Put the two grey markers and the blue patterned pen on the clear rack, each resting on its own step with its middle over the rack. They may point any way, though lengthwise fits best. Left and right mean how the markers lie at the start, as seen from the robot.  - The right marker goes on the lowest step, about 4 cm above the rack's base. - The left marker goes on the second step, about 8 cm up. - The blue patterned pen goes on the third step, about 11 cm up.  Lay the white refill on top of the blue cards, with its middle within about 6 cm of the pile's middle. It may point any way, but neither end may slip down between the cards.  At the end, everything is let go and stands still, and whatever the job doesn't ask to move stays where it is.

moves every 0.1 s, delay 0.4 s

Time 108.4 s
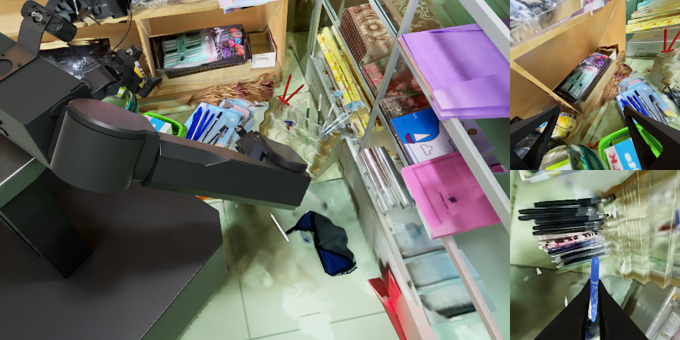C554 R510767451527590534578459547010e517673379 L421723507554539574569530434099e333715424

R507483537506493491500
R505484529504496494500
R507487526504496494500
R510488529504494492500
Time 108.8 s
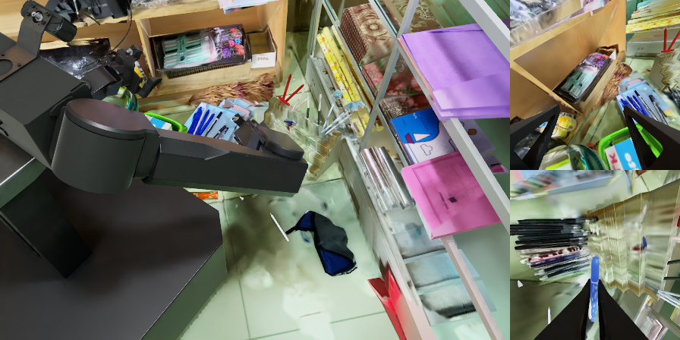C554 R511763461531586541571451550010e516672385 L421723507554539574569530434099e333715424

R510485536505494491500
R508485528504496494500
R511490522503497494500
R514495519503496493500
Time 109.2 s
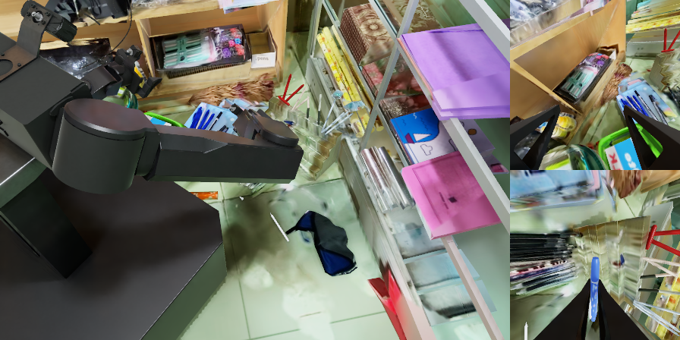C554 R512759472534580549563442552010e513670392 L421723507554539574569530434099e333715424

R514495520503497493500
R510492520503497495500
R509493515502498496500
R512494511502499496500
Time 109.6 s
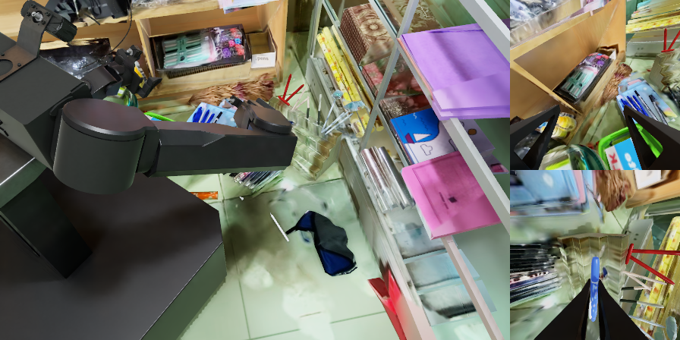C554 R513755482536575555554435553010e510669398 L421723507554539574569530434099e333715424

R511496510502499496500
R510497510502499496500
R508497510502498497500
R508497509501498497500
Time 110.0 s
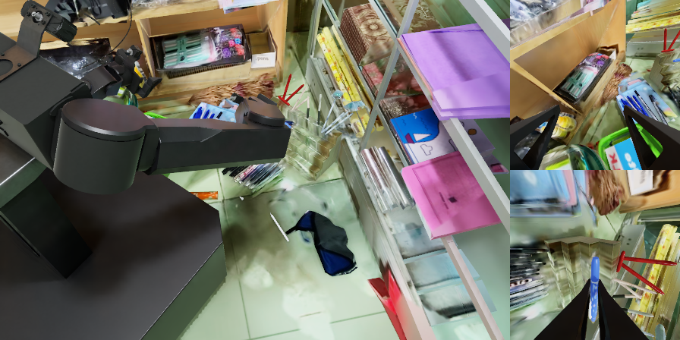C554 R515755488537571559548431553010e507669403 L421723507554539574569530434099e333715424

R510497508501499496500
R508496507501500497500
R505496505
R504495503
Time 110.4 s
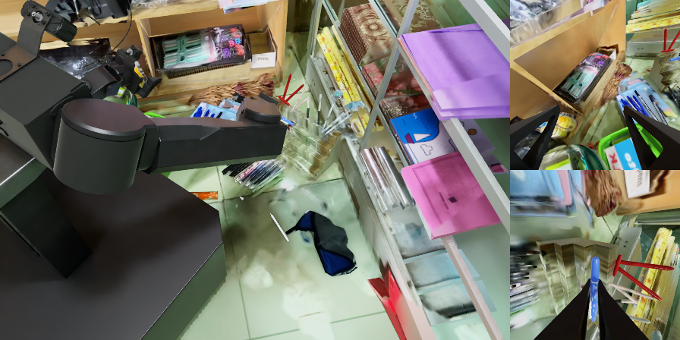C554 R517756491538569561545428553010e505669405 L421723507554539574569530434099e333715424

R504495503
R504495503
R504495503
R504495503
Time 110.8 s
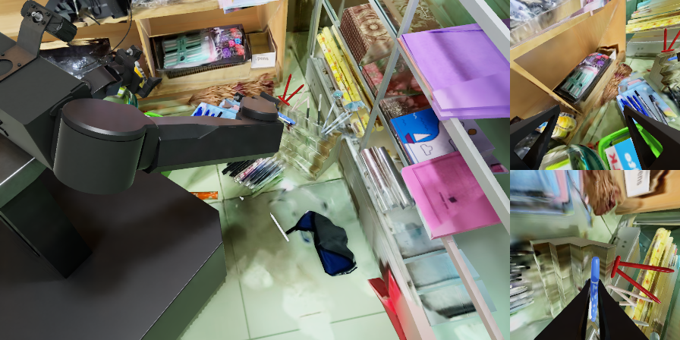C554 R518756492539568562543427553010e503669406 L421723507554539574569530434099e333715424

R504495503
R504495503
R503495503
R502496502
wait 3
R514503495499500500500
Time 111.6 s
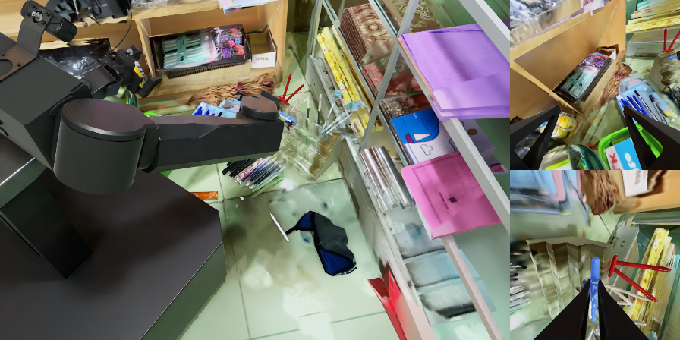C554 R519755493539568562543427553010e504669407 L421723507554539574569530434099e333715424

R528507491497501500500
R534506489496504499500
R533505489497503499500
R525505490498501501500
R524506488497502501500
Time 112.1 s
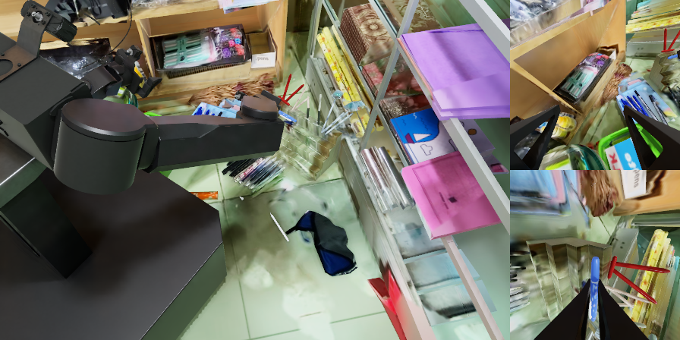C554 R521756492537569562543428555010e504669407 L421723507554539574569530434099e333715424

R520505489498502501500
R518504491498501501500
R515504491
R515502492
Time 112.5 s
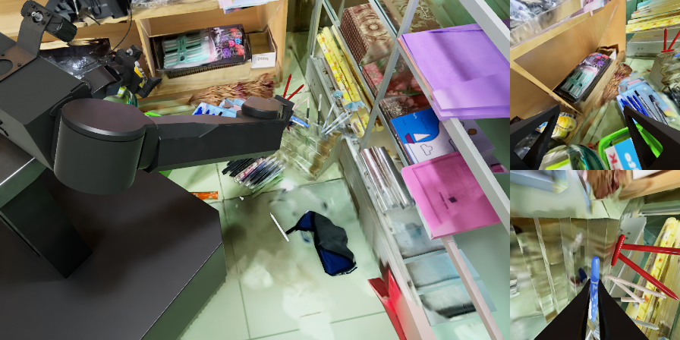C554 R529758489538571559544430556010e504668407 L421723507554539574569530434099e333715424

R509502495499501501500
R509503494
R511502493
R509502494499501501500
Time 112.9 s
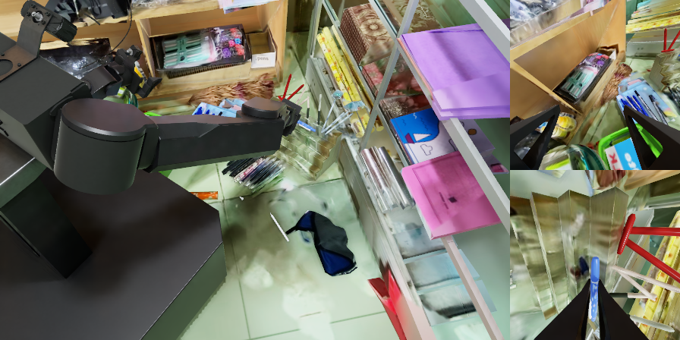C554 R534760487536573558545432558010e504669407 L421723507554539574569530434099e333715424

R505503495499500502500
R504502496
R502501497
R501501498
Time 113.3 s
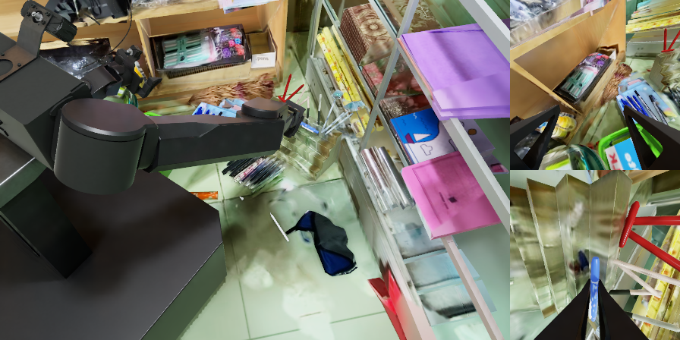C554 R536760486535574557546433559010e504669407 L421723507554539574569530434099e333715424

R500501498
R501501498
R500501498
R501501498
R500501498
R501501498
R500501498
R500501498
R500501498
R500501498
R500501498
R501501498
R502501498
R502501498
R501501498
hold
hold
R501501498
R501501498
R501501498
R501501498
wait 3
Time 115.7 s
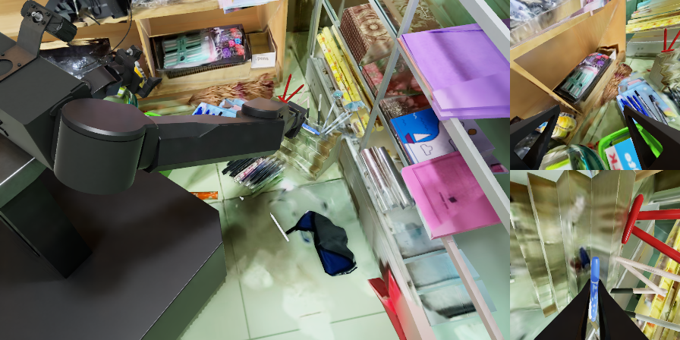C554 R537761485535575557546434559010e504668407 L421723507554539574569530434099e333715424

hold
R499500500500499501514
R499500501500499501507
hold
hold
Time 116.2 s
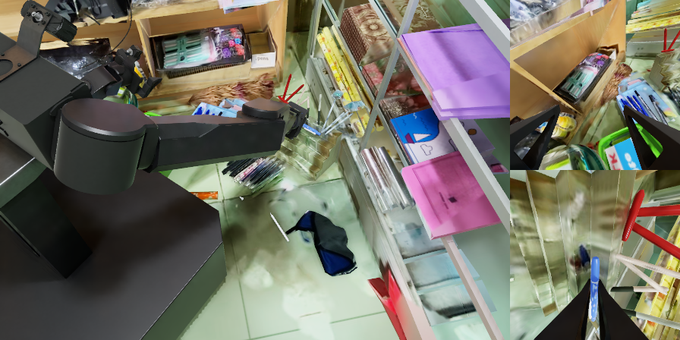C554 R538761484535575556546434559010e504668407 L421723507554539574569530434099e333715424

hold
hold
R495497503500502498500
R491495504499503496500
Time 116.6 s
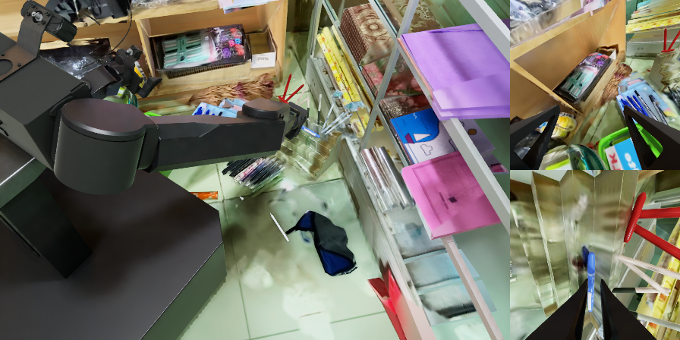C554 R537761484534575557547434559018e504668407 L421723507554539574569530434099e333715424

R485492505498505493500
R485489504498508490500
R488488502498508491500
R491489499498507492500
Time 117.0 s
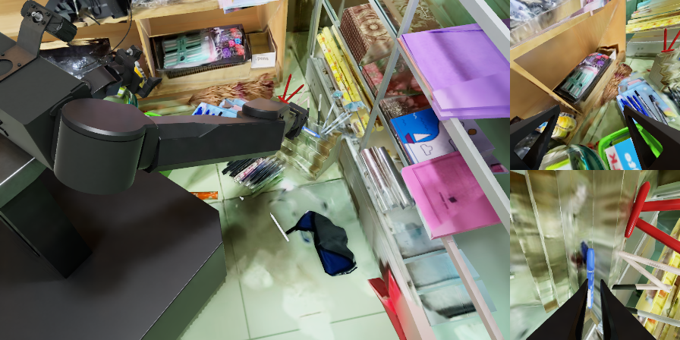C554 R538761483538575554546434559018e504668407 L421723507554539574569530434099e333715424

R495488498499507492500
R495488498499507493500
R492491495501506499500
R488492494504505504500
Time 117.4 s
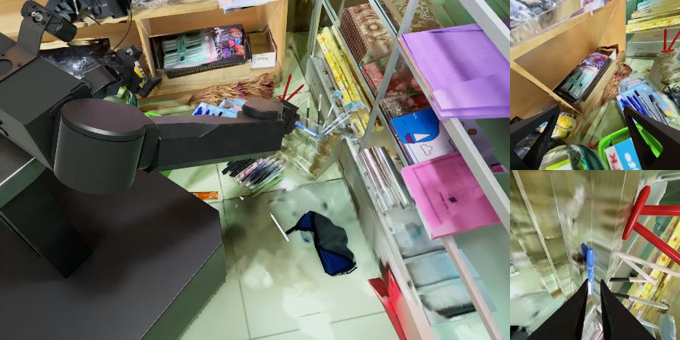C554 R536757482558570542544430556018e504668407 L421723507554539574569530434099e333715424

R483494489506509508500
R479495487508511510500
R468503491509511512500
R461509492508512513500
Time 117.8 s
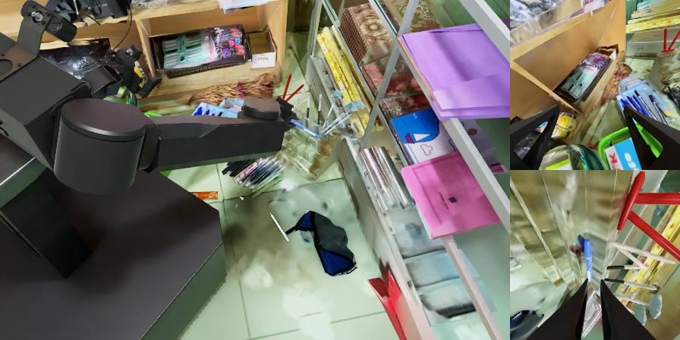C554 R534754479565567536547427551018e505669405 L421723507554539574569530434099e333715424

R459511498508513513500
R458511504509513513500
R456511508510513512500
R453512508509513513500
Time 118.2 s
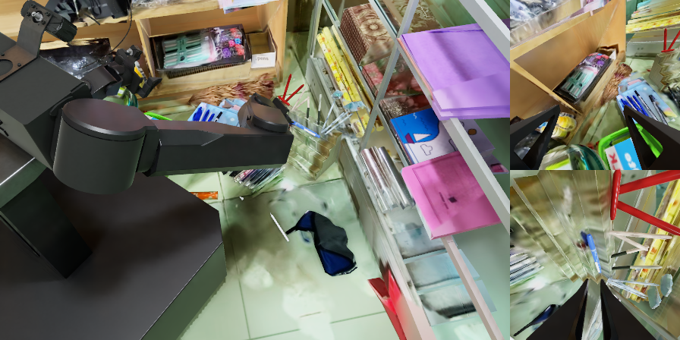C554 R528752474564570532562429534018e508671399 L421723507554539574569530434099e333715424

R454513506509513513500
R458511506509514512500
R457512505509514513500
R458512506509514513500
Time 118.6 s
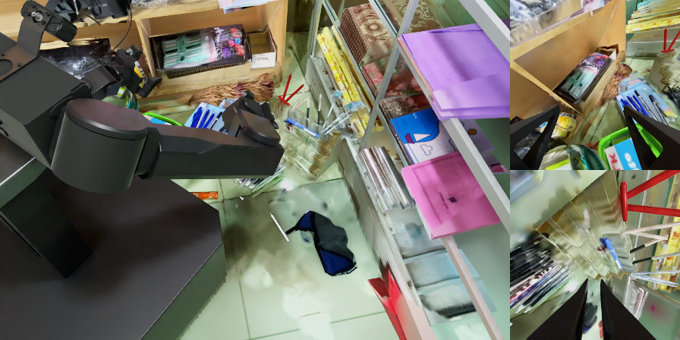C554 R516757474559576527577437510018e504678398 L421723507554539574569530434099e333715424

R459512504508514513500
R460511505508514512500
R460509506509515512511
R461509505508515512511
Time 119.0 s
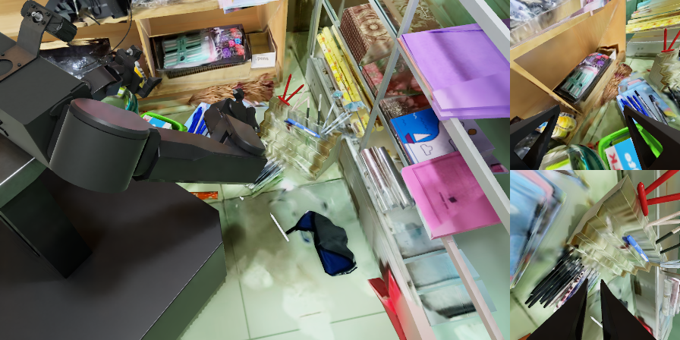C554 R502761475552581526585450485018e496686399 L421723507554539574569530434099e333715424

R463509504507515512523
R468507504507513511518
R476506503504509508510
R481505502503508506518
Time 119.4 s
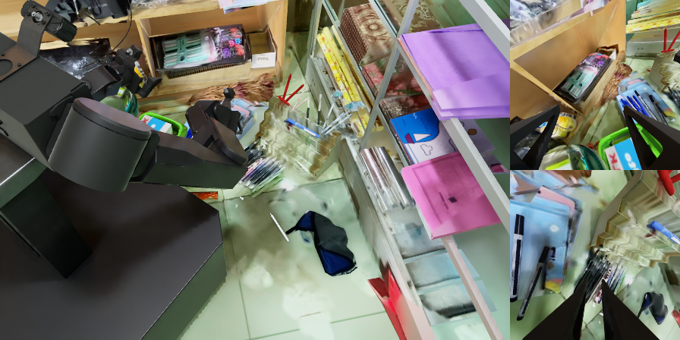C554 R487764477544585527586467462024e486693400 L421723507554539574569530434099e333715424

R484504502503508505517
R482505501503507506510
R484505500502506505500
R488505499501505504500
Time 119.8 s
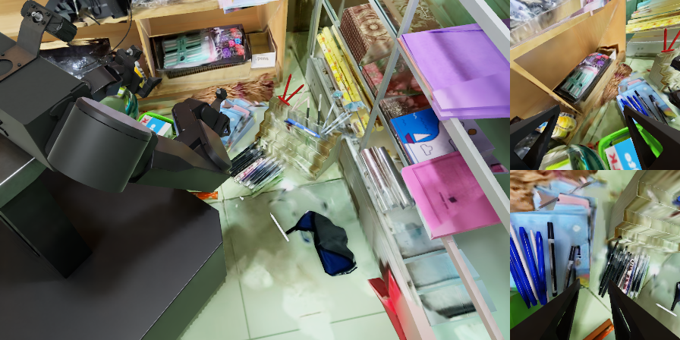C554 R476766479538588529582482446046e478698400 L421723507554539574569530434099e333715424

R490503501501504503506
R490503500501504504506
R489504500501504504500
R489504499501504503500
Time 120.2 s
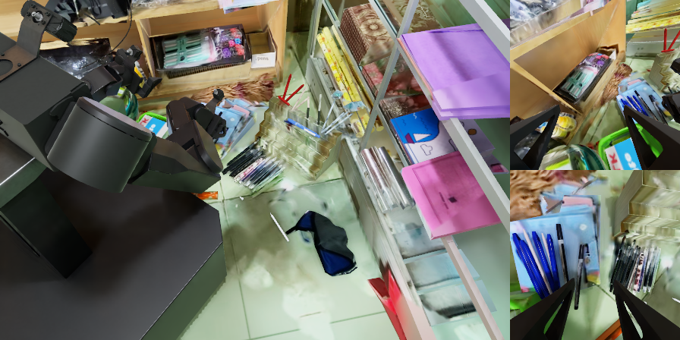C554 R471766480536588530579489439059e473700400 L421723507554539574569530434099e333715424

R489504499500503503500
R492504499500502503500e498499503
R497503499e500498503
hold
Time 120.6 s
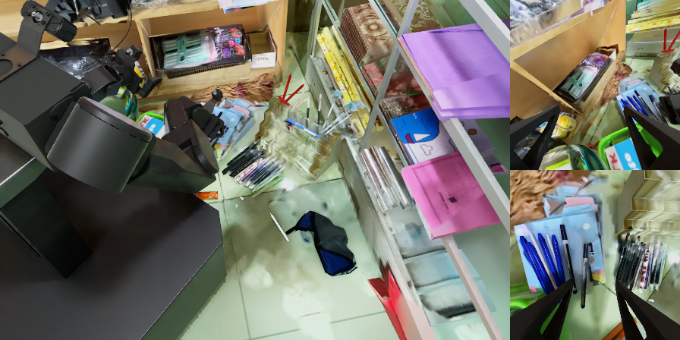C554 R468767481534589531576493435063e471701400 L421723507554539574569530434099e333715424

R503498502
R504498502
R503498502
R503498502
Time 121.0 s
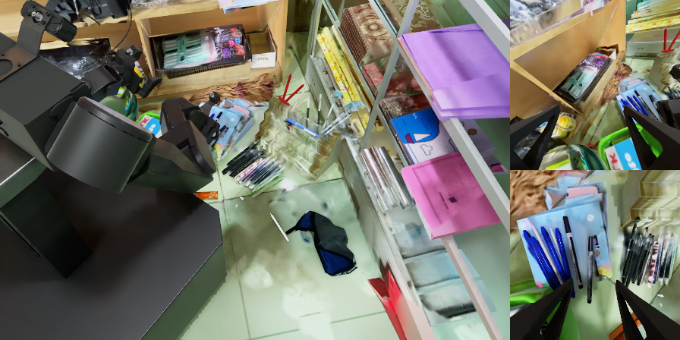C554 R465768480531590530574496433063e469702401 L421723507554539574569530434099e333715424

R503499501
R503499501
R502499501
R502499501
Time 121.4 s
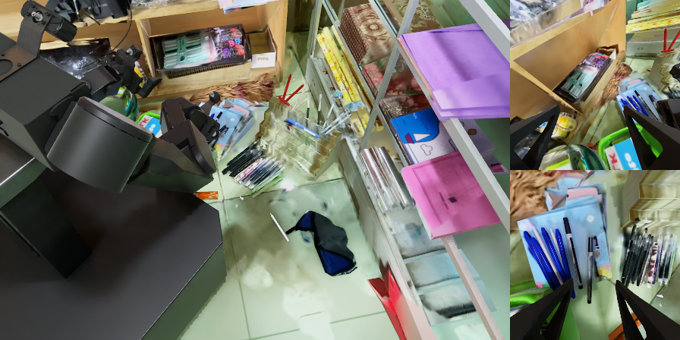C554 R465768481531590530575496433063e469701401 L421723507554539574569530434099e333715424

R502499501
R502499501
R502499501
R502499501
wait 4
R510507506503500500460
R519513512507499501460
R516512505503501503467
R513509505505501503487
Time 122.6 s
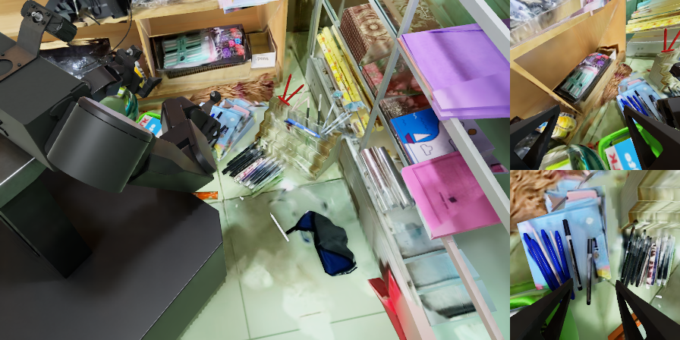C554 R466768481532590530574496433063e470701401 L421723507554539574569530434099e333715424

R511508512509500503500
R514510508508501503500
R510511502504502502500
R508507502504502502500
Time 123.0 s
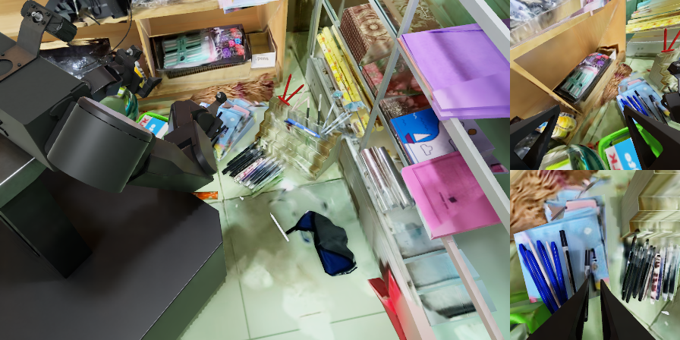C554 R471770486530586540577503436016e470701400 L421723507554539574569530434099e333715424

R504505505506501503500e505498500
R504503505506501503500e506498500
R508502504504499500500
R508501503504500501500
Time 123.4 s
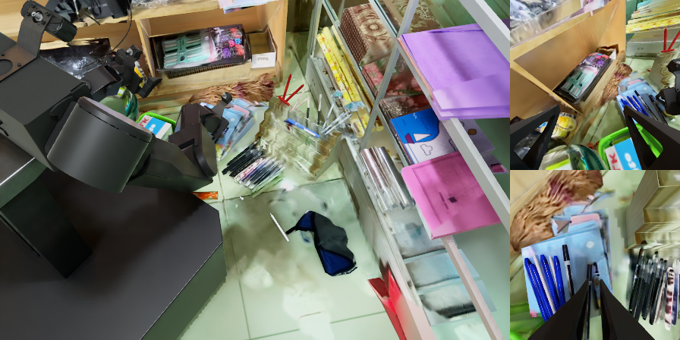C554 R474773490529583548576510436016e471702400 L421723507554539574569530434099e333715424

R505500503504501502500
R504499503503501502500
R504501500
R504501499
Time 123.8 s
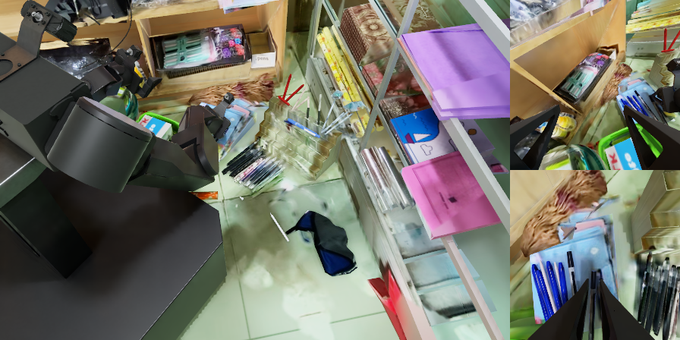C554 R475773493527579555576517438016e471701400 L421723507554539574569530434099e333715424

R504500499
R504500499
R503500499
R503500499
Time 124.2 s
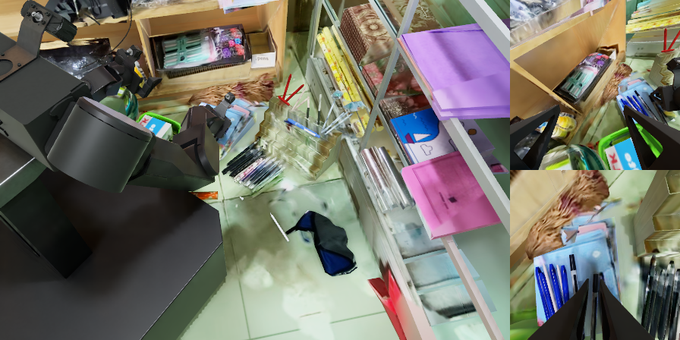C554 R475773494526578557576520439016e472701400 L421723507554539574569530434099e333715424

R503500499
R503500499
R503500499
R503500499
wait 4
R497503496498500502500
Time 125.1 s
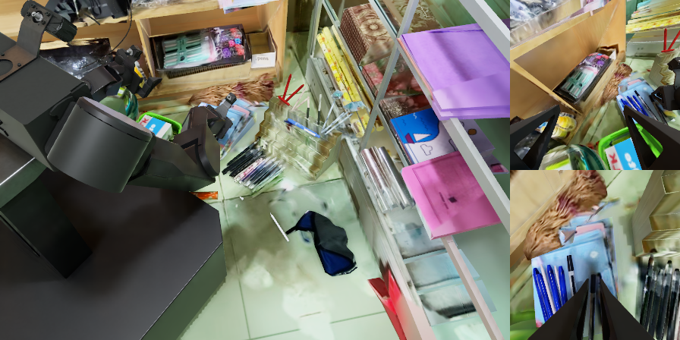C554 R476773493526578557576520438016e472701400 L421723507554539574569530434099e333715424

R496507492494500504500
R490512487491498507500
R485514484489497508500
R483514482488497508500
R480514481488496509500
R485510486491497506500
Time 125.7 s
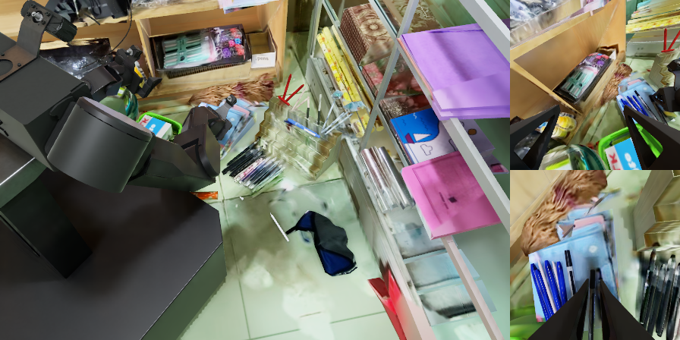C554 R473776491519584551575521437016e472701400 L421723507554539574569530434099e333715424

R490507490494498503500
R494504494496498502500
R497503497e503497503
R499502499499499499490
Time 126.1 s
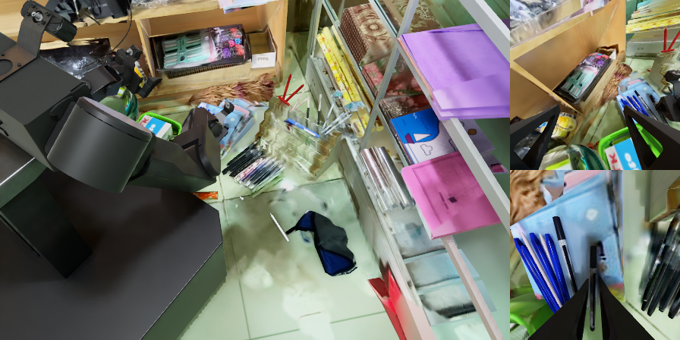C554 R467780484506592538574521437016e472701400 L421723507554539574569530434099e333715424

R503501499499499497490
R503501498
R502502498
R501502499
